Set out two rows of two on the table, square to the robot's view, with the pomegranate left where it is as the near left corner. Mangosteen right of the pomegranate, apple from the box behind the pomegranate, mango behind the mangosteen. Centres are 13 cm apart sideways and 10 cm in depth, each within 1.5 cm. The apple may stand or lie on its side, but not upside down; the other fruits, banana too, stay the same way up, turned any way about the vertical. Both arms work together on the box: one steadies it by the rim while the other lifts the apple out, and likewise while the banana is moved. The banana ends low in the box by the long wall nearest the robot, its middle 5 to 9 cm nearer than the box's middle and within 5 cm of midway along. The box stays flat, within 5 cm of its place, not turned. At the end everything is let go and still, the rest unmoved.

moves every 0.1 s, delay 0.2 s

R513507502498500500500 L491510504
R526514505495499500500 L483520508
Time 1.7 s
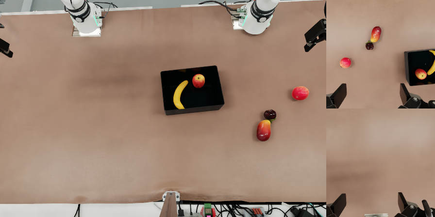C572 R354637344500600507400500504089e367585456 L614627334500600496400500501089e630582451

R531516506495499500500 L480523509
R538517513494500500495 L474528512
R541516517493500499495 L472529516
R543517518491500499495 L470530520
R534514518493501499500 L476523519
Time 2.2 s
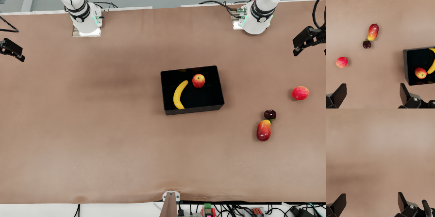C572 R366644343499600502400499501084e368584461 L606637335500600498400500502089e629582452

R535515519493501499500 L476524520498498501500
R536516518492501498500 L475525520
R541519517491501498500 L472528520
R535515516493501498500 L476524518
R536515517493501498495 L475524518
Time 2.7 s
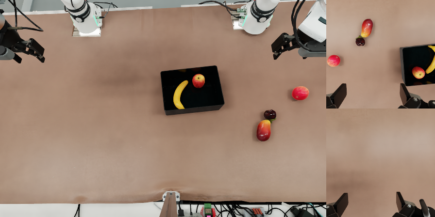C572 R378650345499600494400499500084e370582469 L599646340501600499400501502089e628582456

R537515517493500498495 L474525518499499501500
R541517516492500498495 L472528519
R534514515493501498500 L476522517
R535514516493501498500 L476523517498498501500
R535514516493501498500 L475524517498498502500
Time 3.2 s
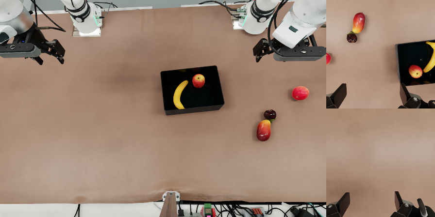C572 R392658348499599486400499498079e371582475 L589657344501600500400501503089e627582457

R539516516492501498500 L472527518498498502500
R532513515493501498500 L477522516498498502500
R533514515493501498495 L476523517498498501500
R533514515493500498495 L475524517498498501500
R537515515492500499495 L471527517498498501500
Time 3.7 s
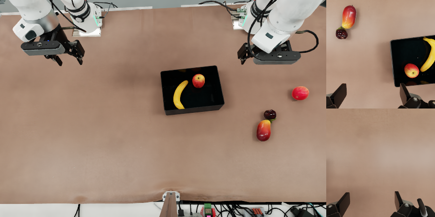C572 R405665351501598478400500497079e372582479 L581667349501600500400501503089e626582458

R530512514493501499500 L475523515
R530512514493501499500 L475525514
R530513513492501500500 L474527513
R533514513491500500500 L470531513
R526511512492500501500 L474526511
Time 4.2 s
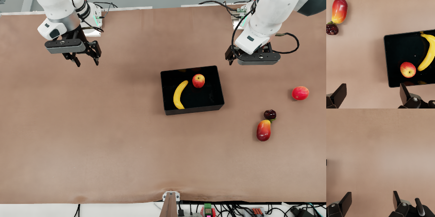C572 R420672354503596471400502496074e374582481 L573677354501600500400501502089e625582458

R527513511492500501494 L473528511
R528514510492501501494 L472529511
R533516509491500501495 L470533512
R528514507493500501500 L475527510
R530517506493500500500 L475529510500499501500
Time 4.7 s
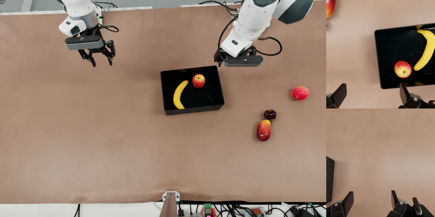C572 R432678357504593462400502494068e376582481 L564688359501600500400501502089e623582456

R531519503493500500500 L475530509
R535523502492500500500 L473534509
R529520501494500500500 L477529508
R530521500494500500495 L478531507
R531521499494500500495 L479533507
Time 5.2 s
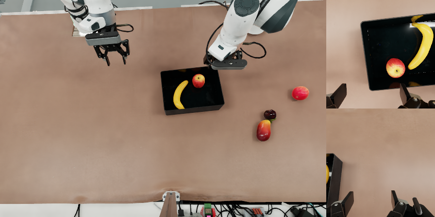C572 R446685361504589455400501493068e379583479 L555699363499600501400499502089e621583450

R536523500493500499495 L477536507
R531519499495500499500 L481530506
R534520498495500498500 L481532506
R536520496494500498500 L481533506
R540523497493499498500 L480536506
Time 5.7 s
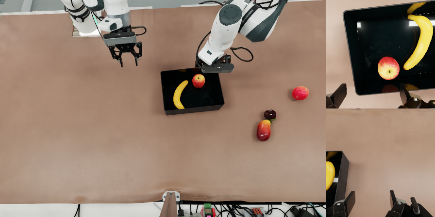C572 R456693364503585448400499492063e382583471 L549711366500600502400500502089e617585443

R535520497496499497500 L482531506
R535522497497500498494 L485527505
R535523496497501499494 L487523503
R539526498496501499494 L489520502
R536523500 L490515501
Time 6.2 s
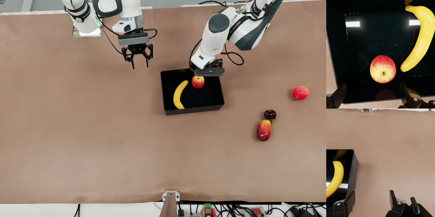C572 R468701366505581441401499490058e384586458 L543723369500600502400500502089e614588436

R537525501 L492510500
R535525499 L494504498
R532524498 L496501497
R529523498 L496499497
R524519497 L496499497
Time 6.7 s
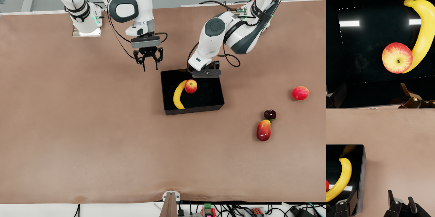C572 R479710368506580440401499490057e386591444 L542727370500600502400500502089e613590433

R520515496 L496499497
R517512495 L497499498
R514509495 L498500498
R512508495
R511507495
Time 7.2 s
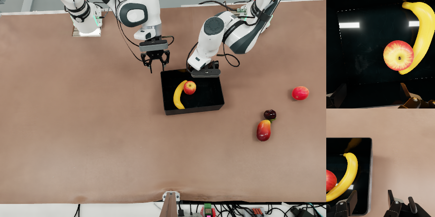C572 R486717369506581441401500490057e390596436 L541726370500600500400500501089e613590433

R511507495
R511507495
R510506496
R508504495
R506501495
